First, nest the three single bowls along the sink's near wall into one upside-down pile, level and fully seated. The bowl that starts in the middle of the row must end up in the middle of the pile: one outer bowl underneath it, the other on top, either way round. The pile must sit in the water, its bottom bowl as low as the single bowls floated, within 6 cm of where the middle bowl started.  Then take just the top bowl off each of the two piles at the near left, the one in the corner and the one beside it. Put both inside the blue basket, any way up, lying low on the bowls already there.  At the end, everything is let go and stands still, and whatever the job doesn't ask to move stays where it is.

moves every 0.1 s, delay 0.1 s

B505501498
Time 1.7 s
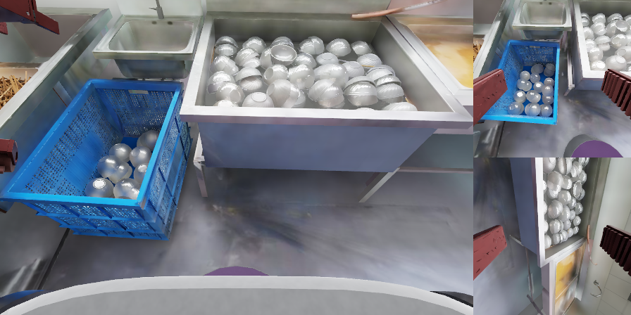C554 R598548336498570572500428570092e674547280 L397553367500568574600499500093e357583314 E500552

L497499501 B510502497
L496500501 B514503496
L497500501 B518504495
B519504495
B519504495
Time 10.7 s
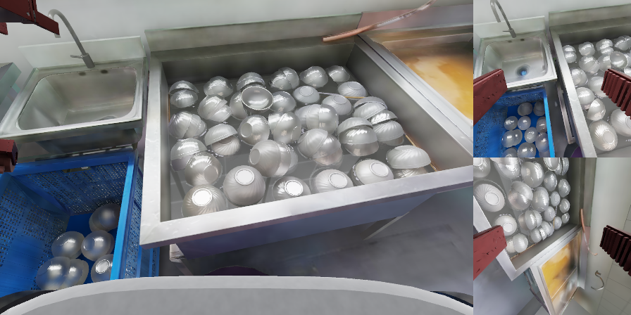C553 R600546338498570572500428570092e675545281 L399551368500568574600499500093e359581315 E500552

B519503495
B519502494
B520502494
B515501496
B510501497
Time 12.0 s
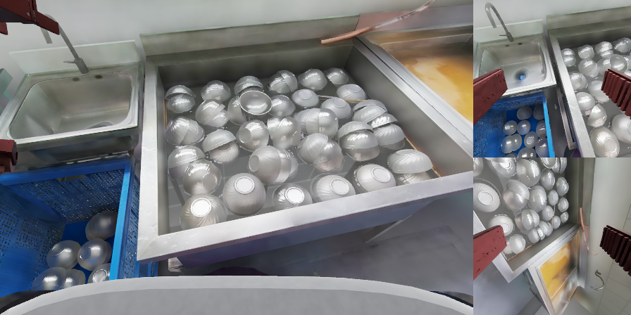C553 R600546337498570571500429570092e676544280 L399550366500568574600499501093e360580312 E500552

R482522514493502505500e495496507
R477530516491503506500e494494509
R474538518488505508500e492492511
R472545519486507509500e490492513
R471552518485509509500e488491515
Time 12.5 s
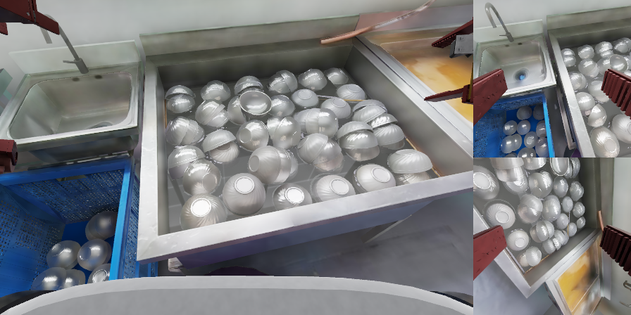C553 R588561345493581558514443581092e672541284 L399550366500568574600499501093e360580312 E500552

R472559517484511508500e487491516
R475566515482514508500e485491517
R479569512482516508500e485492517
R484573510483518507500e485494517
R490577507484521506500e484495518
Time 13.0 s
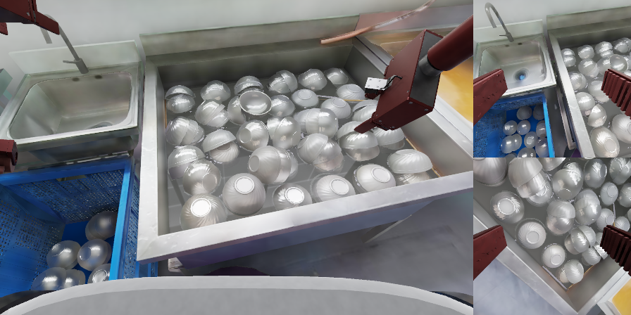C553 R575595353490594533544475586092e665536293 L399550366500568574600499501093e360580312 E500552

R497576504485522504500e484495517
R503574502486522502500e483496517
R510573499487523501500e484498516
R516570496489523500500e485499515
R520563495491522499500e486499513
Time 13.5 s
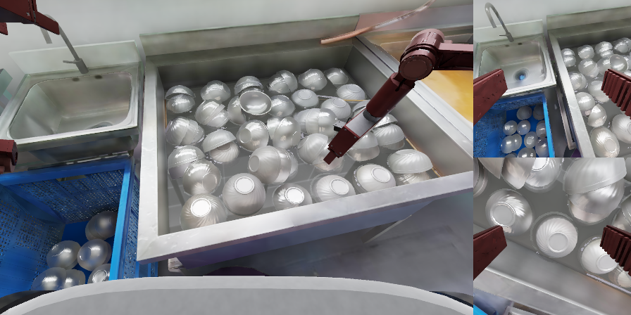C553 R576636354493599511578499562092e656534302 L399550366500568574600499501093e360580312 E500552

R524557494493521498500e487500512
R525550494494518497500e488501511
R523540495495515497500e490501510
R520531495497513497500e492501507
R516522496498509498500e495500505
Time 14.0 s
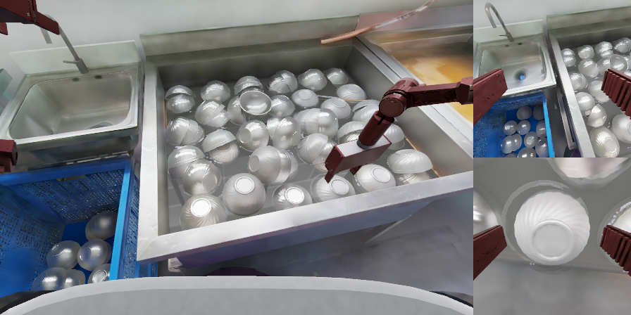C553 R587662352499600501595501531092e650535308 L399550366500568574600499501093e360580312 E500552

R510512498499505499500e497500502
R503504499e499500501
hold
hold
hold
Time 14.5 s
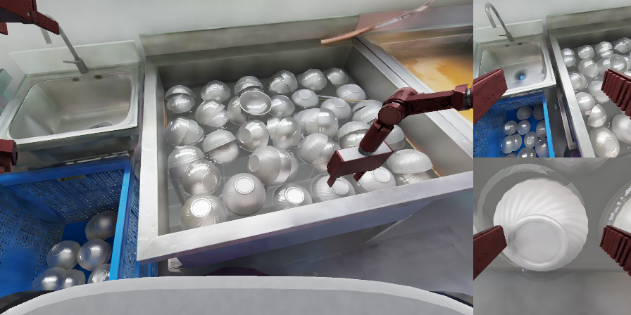C553 R591667351500600499597500524092e649535309 L399550366500568574600499501093e360580312 E500552

hold
R497503493e499500500
R490506480e497499502
R489506477e497498502
R495503489e498499501
R499501498
hold
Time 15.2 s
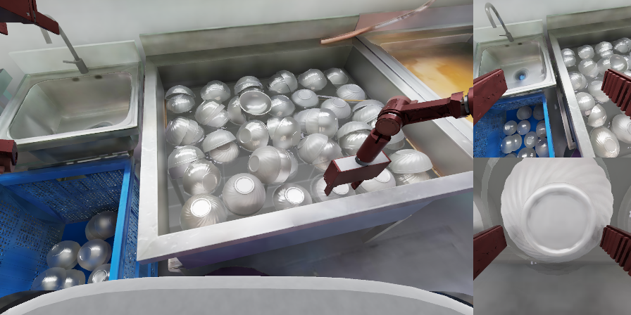C553 R587669344500600499597500524092e648534310 L399550366500568574600499501093e360580312 E500552

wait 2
R501500501e501500500
R502500505e501501500
R502500506e500501500
R501500503e500500500
hold
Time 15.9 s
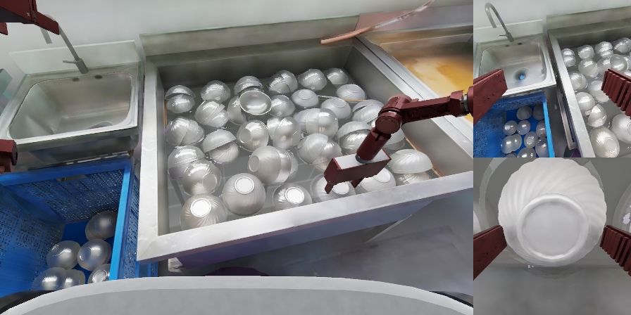C553 R588669346500600500597500524092e648535310 L399550366500568574600499501093e360580312 E500552

hold
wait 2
R500501499500500500483
R500502500500500500483
R500502500
R500502499e488487505
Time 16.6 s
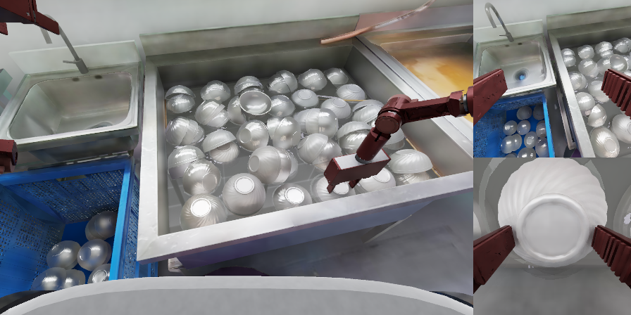C553 R588670346500600499597500524075e647534310 L399550366500568574600499501093e360580312 E500552

R500502499e486484505
hold
hold
R500499500
R500498500
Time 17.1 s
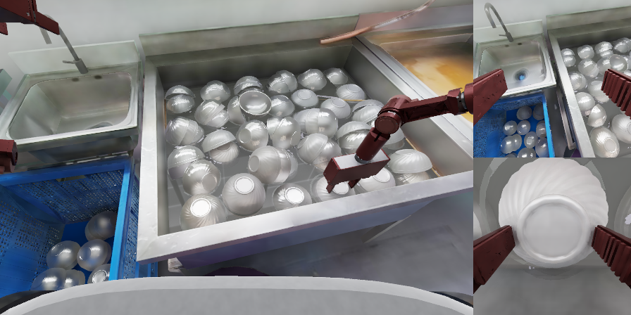C553 R588670346500600500597500524075e644531311 L399550366500568574600499501093e360580312 E500552

R500498499
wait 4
R500499500
R500498501
R500498501500500500494
R500498500500500500494e494491501
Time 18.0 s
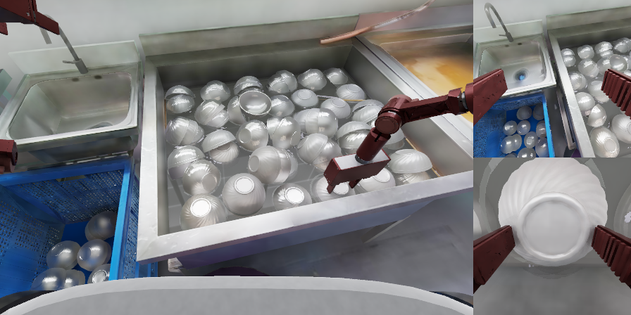C553 R588669345500600499597500524073e644530311 L399550366500568574600499501093e360580312 E500552

R500499500500500500479e493491502
R500500500500500500480
R500500500500500500486
R500500500500500500486
R500500500500500500486
R500491501
R500481503
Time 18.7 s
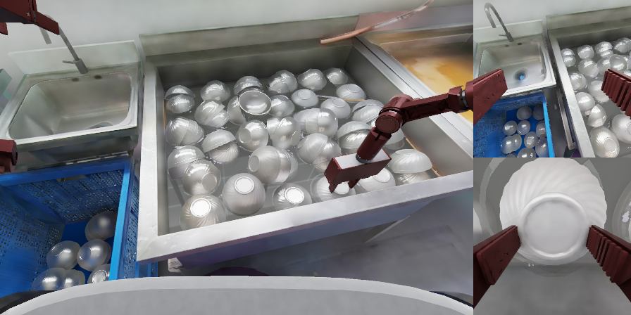C553 R588668345501600499597499524064e643527311 L399550366500568574600499501093e360580312 E500552

R498471504
R496465503
R496462503
R496461502
R497477501
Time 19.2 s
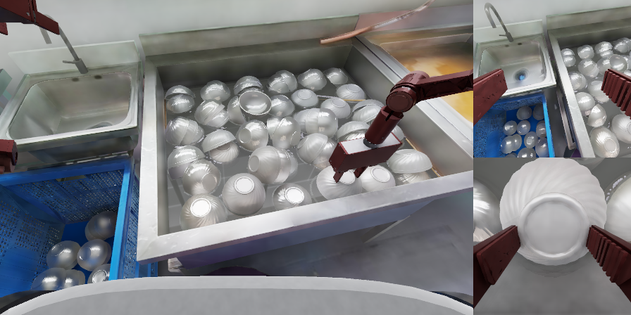C553 R587652347501600499597499524064e645520306 L399550366500568574600499501093e360580312 E500552

R499494501
hold
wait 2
R489499500e493498504
R463498498e471493515
R434498492501500500490e447488525
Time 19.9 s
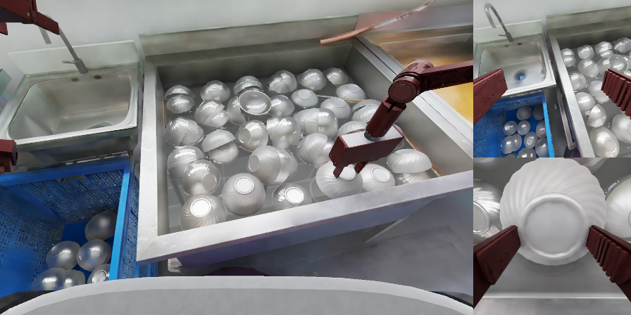C553 R582647346501600499597499524064e642517306 L399550366500568574600499501093e360580312 E500552

R419501482e434489527
R424505474e435494523
R450506478499498500490e455497514
R481503491e482499505
R496501498
